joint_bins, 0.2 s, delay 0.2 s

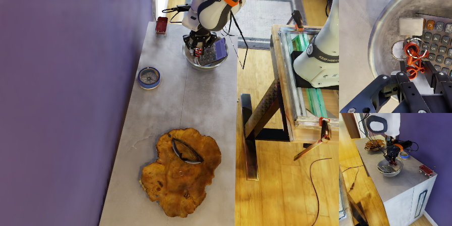R joints 16 20 -21 -140 32 155 -133, 459 -50 79, -2 11 -99, -98 -20 0, 31. Camera 531 664 899, 3 -45 -89, -100 -8 0

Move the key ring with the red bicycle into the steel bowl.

126 131 131 129 131 130 126 0
